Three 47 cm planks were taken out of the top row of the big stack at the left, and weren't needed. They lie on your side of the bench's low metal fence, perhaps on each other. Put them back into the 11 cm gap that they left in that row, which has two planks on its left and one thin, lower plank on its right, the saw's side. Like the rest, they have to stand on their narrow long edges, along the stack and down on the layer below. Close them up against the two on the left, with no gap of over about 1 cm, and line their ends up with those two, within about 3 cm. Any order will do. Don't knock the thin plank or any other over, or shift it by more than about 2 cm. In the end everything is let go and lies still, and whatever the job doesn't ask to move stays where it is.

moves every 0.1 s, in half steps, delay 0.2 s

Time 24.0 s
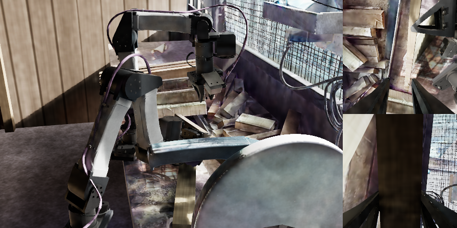C523 R531642523574521564513402518056 L530612542506600503407507464033

R514390518534504474490 L470504496496502514500
R514390516534504474490 L470504496496502514500
R514392518534504474490 L469504498496500515500
R510396515533504476490 L471504500496500514500
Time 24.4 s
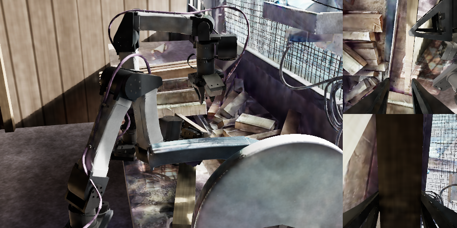C523 R531642523574521564512402518056 L530612541505600503406506466033

R508408510531504477490 L475504500497502512500
R505424503526504482490 L483504502498500508500
R504438499520502487490 L489502501
R502450499515502490490 L496500501
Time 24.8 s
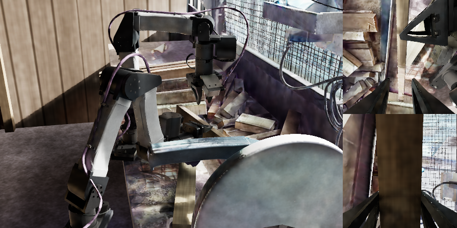C523 R532635526575512565506401511056 L527612540501600501406501465033

R502462501512500493490
R500478500507500496490
R500496500
R500506500
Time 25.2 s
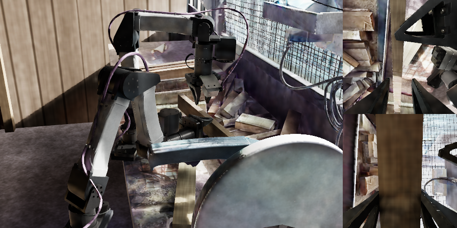C523 R533629526576504564502400504056 L526613540499600501406499465033

R500508500
R500508500
R500508500
R500508500
R500506500
R500506500
R500506500
R500506500
R500506500
R500506500
R500506500
R500504500
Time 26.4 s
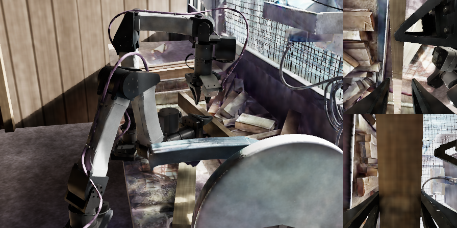C523 R533628526576502565501400502056 L526613540499600501406499465033

hold
hold
hold
hold
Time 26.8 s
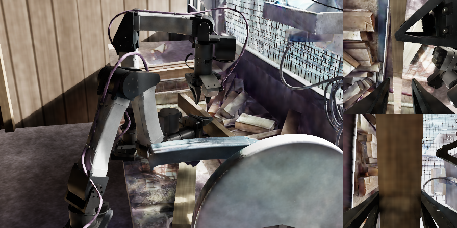C523 R533628526576503564502400503056 L526613540499600501406500465033

hold
L506512502501502498517
L512526501499504496517
L516542502499506496510
L520552501498506493500
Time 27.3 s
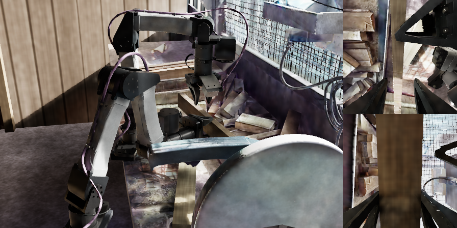C523 R533628526576503564502400503056 L526614540499600501406500466045

L515550500499504496500
L508544500499504498500
L509524498
L509510498
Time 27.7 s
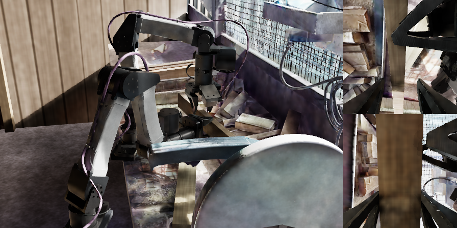C523 R533628526576503564502400503056 L526622541499600501405499468050

L509502498
L504500499
hold
hold
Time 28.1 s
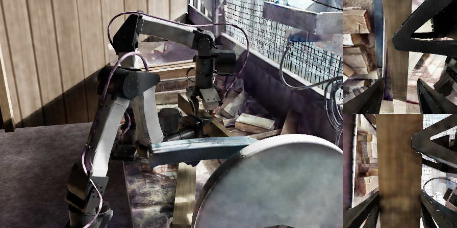C523 R533628526576503564502400503056 L527624541500600500405500469050

hold
hold
L498500499499500502460
L498500499500500500460
L498500499500500500468
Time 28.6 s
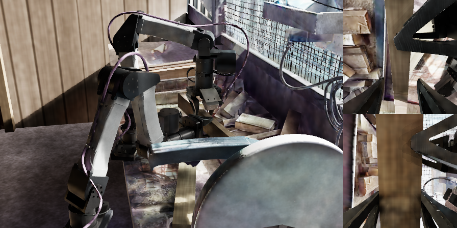C523 R533628526576503564502400503056 L527624541500600500405500469041

L500500500500500500480
L500500500500500500480
L500500500500500500480
hold
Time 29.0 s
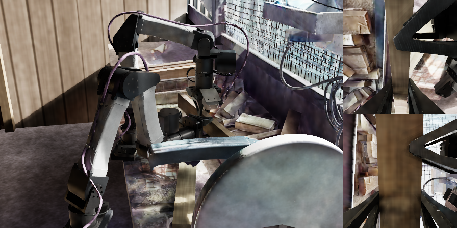C523 R533628526576503564501400503056 L527624541500600500405500469021

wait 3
R500500500500500500527
R500500500500500500527
R500502500500500500524
R499520498495500505500
R499522498495500505500
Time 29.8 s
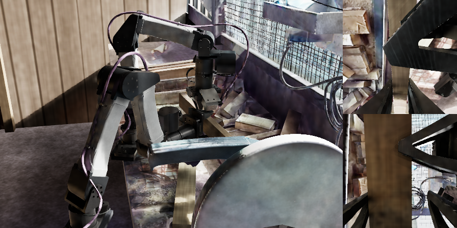C523 R533625526576500564499400500081 L527625541500600500405500469020

R499522498495500505500
R499520498495500505500
R483518485
R468514473497500503500
R449530445491506518500
R435542426485512533500
R437564421473522561500 L496482514502496499490
R447594419460528587500 L489468526502492499490
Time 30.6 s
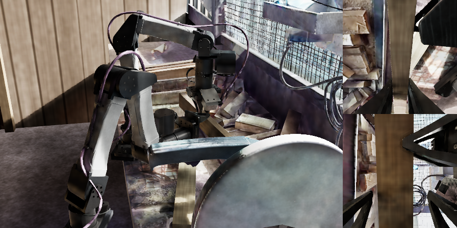C523 R528627521577503564503400502082 L527625541500600500405500469020

R457604422455532598500 L479442554503484497490
R454618417451534605500 L471418577504480493490
R450614418450532609500 L457404604507472489490
R443600412452532609500 L444404622507468489490
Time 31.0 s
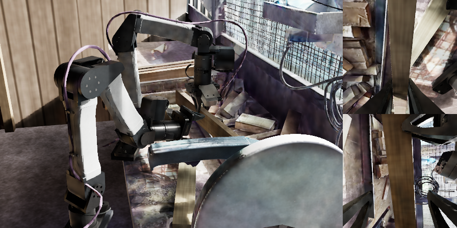C523 R522625513578527556530405504082 L526621546500600500407500463020

R440584409454532608500 L432420635509462490490
R434576406454532608500 L427434640509460490490
R428574406457530606500 L424452643511458491490
R423574409457528606500 L425460646511458489490
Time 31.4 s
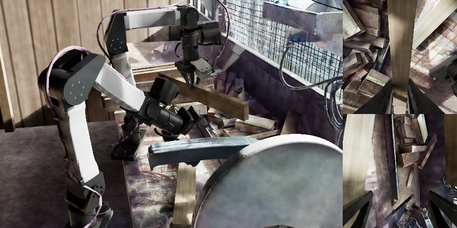C523 R520628507566563541567426507082 L518606567509600503420509440020

R420578412457524606500 L427470646511456489490
R419570416460522603500 L429474649510454486490
R425556424465520592500 L429482649510452486490
R429544433469518583500 L430492651508450486490
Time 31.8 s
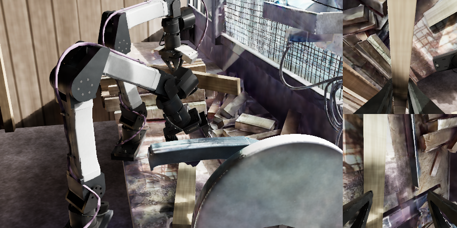C523 R518631499539589525591459502082 L503600591510599512445515418020

R437536443473514569500 L429500649508450486490
R444532454478510558500 L429504649508448486490
R452526462482504543500 L431510631509452488490
R462522473486500529500 L436516613509456488490
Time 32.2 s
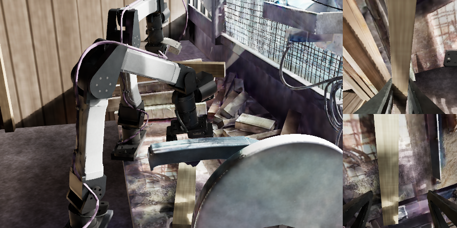C523 R516634494514598514599487494082 L487600613509598516477517404020

R465520476487498524500 L450518584507466489490
R468520479488498520500 L459514566505474491490
R468520479488498520500 L483506547506486493490
R468520479488498520500 L499498533506492493490
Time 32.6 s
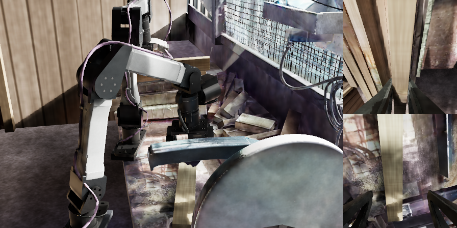C523 R515634492508599512599493493082 L476603626507598518499518402020

R468520479488498520500 L508494523508498494490
R468520479488498520500 L509494521508498494490
R470518481491498518500 L509496521506498493490
R476512483492498514500 L509496521506500493490
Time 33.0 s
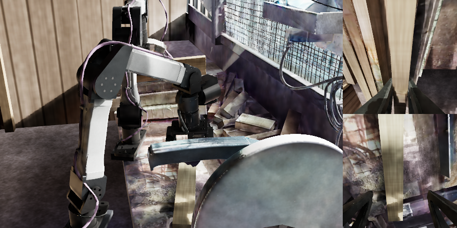C523 R514635492506599512600494493082 L472605630506598518505517402020

R483504487495500509500 L507496519505500495490
R489502493497498505500 L507498514
R495500497 L502498507
hold
